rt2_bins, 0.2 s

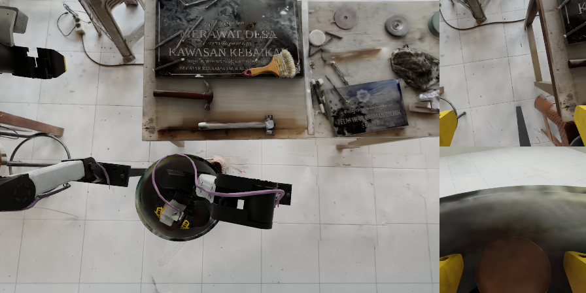R -132 19 48, -88 32 -34, 34 94 1, 79. L 276 349 317, 45 -2 -89, -1 -100 2, 94. Camera 59 -98 817, 12 -3 -99, 11 -99 4

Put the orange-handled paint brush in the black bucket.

0 128 128 128 128 128 128 40 128 128 128 128 128 128 0
